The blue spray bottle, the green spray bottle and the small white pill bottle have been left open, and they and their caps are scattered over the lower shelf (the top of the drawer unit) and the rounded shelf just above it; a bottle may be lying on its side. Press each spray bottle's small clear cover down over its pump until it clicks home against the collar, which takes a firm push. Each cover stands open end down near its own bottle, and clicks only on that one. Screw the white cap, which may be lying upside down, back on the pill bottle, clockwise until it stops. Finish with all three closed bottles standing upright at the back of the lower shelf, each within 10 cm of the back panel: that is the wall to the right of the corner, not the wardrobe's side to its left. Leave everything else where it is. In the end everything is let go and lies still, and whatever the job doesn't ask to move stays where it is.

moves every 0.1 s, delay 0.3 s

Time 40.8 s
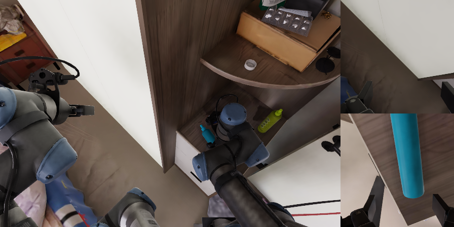C563 R554720318507600495593495537075 L424646327502589546600498500087

R497501528487496505500
R498502521490497504500
R499501510495498502500
R499501505
hold
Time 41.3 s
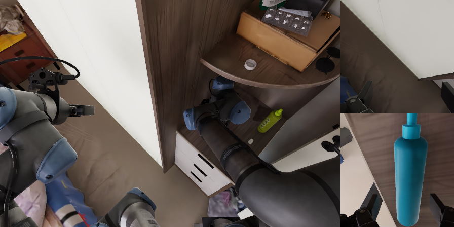C563 R552731334502592462585518549069 L424646327502589546600498500087

hold
R502509499
R504519499
R504525497500500500494
R503524496500501500494
R501520495499501500493
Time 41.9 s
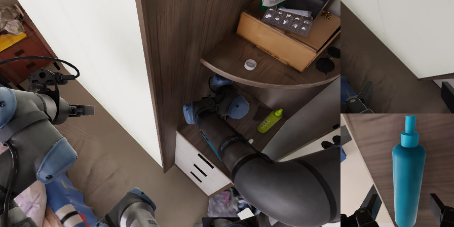C563 R551733335501591460584521550069 L424646327502589546600498500087

R500517496
R499511497
R499508498
R499503498500500500460
R500502499500500500460
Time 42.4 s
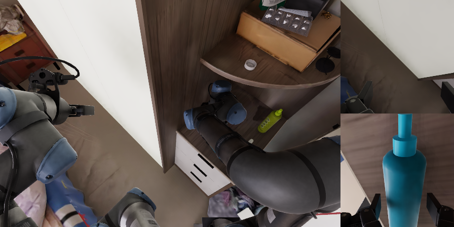C563 R552742334501591459585521549062 L424646327502589546600498500087

R500500499500500500460
R500500500500500500460
R500500500500500500460
R500500500500500500460
R503487502502500498460
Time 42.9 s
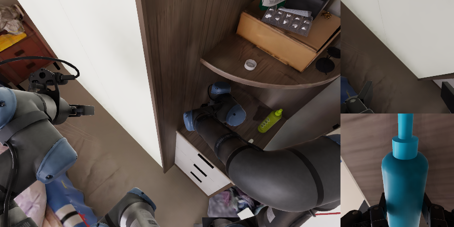C563 R552743334501591459585521549045 L424646327502589546600498500087

R505475505504501497490
R517472518515505490490
R528479530524509485490
R538486537532512481490
R539487538533513482490
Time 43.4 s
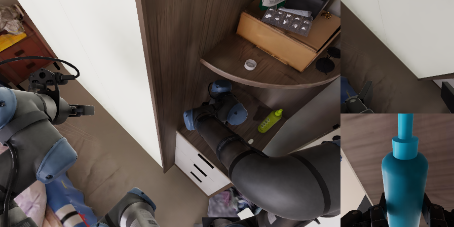C563 R553740334503592461585518549045 L424646327502589546600498500087

R541485540534513484490
R542481543535513486490
R545474546536513488490
R547470547536513490490
R546468550537513493490
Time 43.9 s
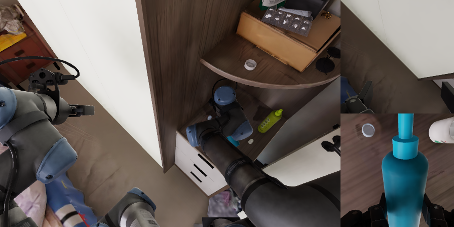C563 R569732350525597503592475531045 L424646327502589546600498500087

R543470551537512495490
R533476552537512500490
R525482551535511503490
R513492551532509508490
R506497550530508509490
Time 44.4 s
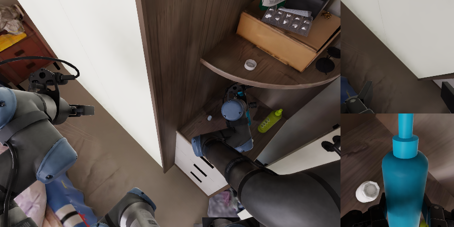C563 R591717375545572552588455486045 L424646327502589546600498500087

R499503546526506511490
R496506542523505511490
R496508535519504511490
R496510530517503509490
R498513519511502506490
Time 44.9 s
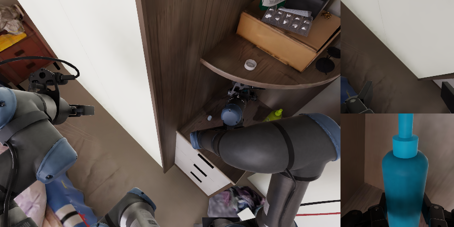C563 R595715398546546575588481457045 L424646327502589546600498500087

R499516511506501503490
R500513503
R500509501
R501504500
R500504500
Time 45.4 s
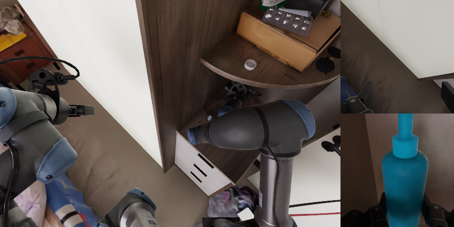C563 R594720408545536582588499452045 L424646327502589546600498500087

R500503500
R500503500
R500503500
R500503500
R500503500
R500503500
R500503500499499500523
R500503500499499500523
R497503495499500500523
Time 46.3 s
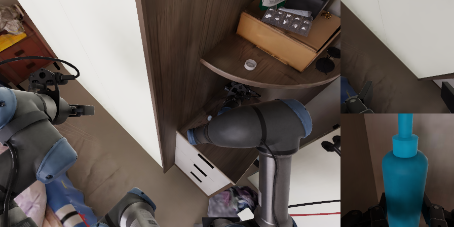C563 R594721408545535582588500452045 L424646327502589546600498500087

R496502491499500500518
R491500483500500500506
R488499478
R481499468
R478499462
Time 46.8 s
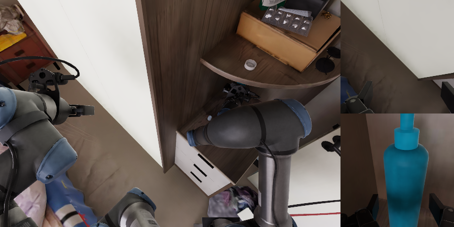C563 R593722406545536582588500452068 L424646327502589546600498500087

R468500456499500500500
R461501453
R450506454498500501488
R445510456498500501488
R445516462497500501482
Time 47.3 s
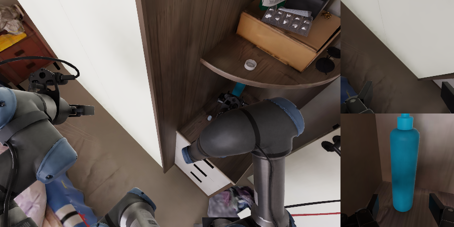C563 R584722392545536582588500452068 L424646327502589546600498500087

R450520466498500502493
R460522473498500502488
R468523477498500502493
R479519484498500501491
R486515488
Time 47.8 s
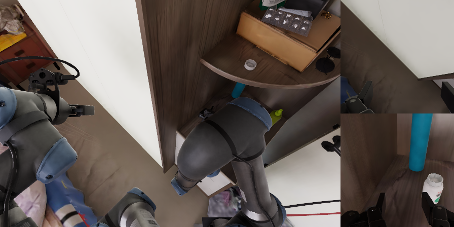C563 R558729372544540580588500452050 L424646327502589546600498500087

R494507495
R498503498
hold
hold
R503508505
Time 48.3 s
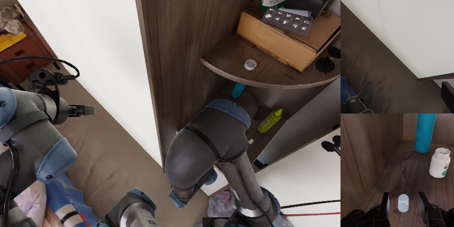C563 R550736366543542580588500452040 L424646327502589546600498500087

R506515510
R507519513500500500493
R506516511500500500493
R504511508500500500493
R503507505
R501503502500500500466
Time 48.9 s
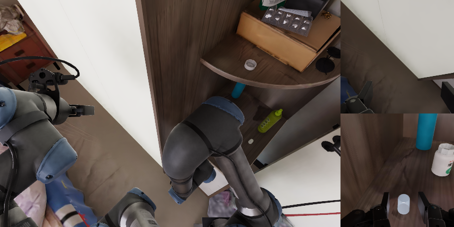C563 R552740369543542580588500452037 L424646327502589546600498500087

R501502500499500500467
R500500499500500500467
R500500500500500500481
R500500500500500500481
R500501500499500499481
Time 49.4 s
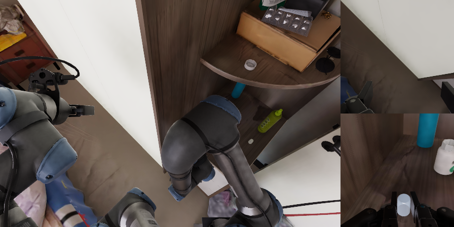C563 R553743371543542580588500452019 L424646327502589546600498500087

hold
hold
hold
hold
R500488500
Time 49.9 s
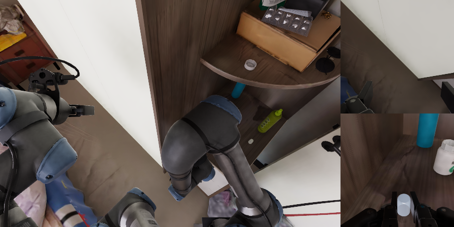C563 R553743371543542579588499452019 L424646327502589546600498500087

R501477501
R509460507
R518453513
R527446520
R530447524
R534448527
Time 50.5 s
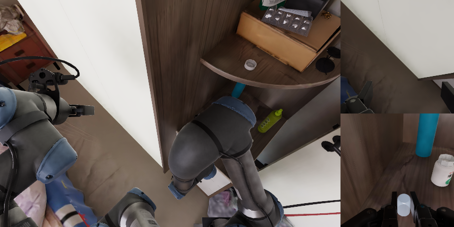C563 R555733372543543579588499452019 L424646327502589546600498500087

R536450527
R537451528
R537452528
R534456526
R531460523
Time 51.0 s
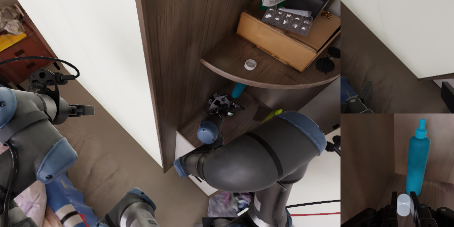C563 R570710383543543579588499452019 L424646327502589546600498500087

R525468519
R521472517
R515481512
R512485509
R506493504
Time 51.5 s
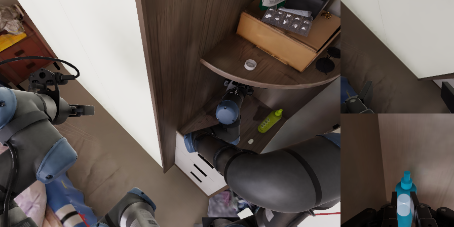C563 R584692394543543579588499452019 L424646327502589546600498500087

R503496502
hold
hold
R504499507
R508499515501500501490
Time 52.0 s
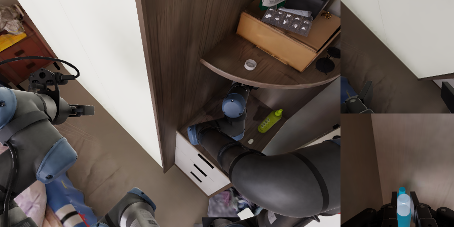C563 R588687397543543579588499452019 L424646327502589546600498500087

R511500521
R511501521
R511502521
R511503520
R507510513
R504517506
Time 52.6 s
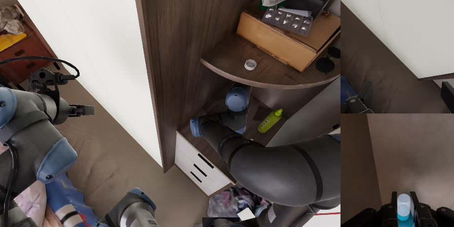C563 R591686403543542580588501452019 L424646327502589546600498500087

R501519501
R500518500
R500514499
R500513499
R500510499
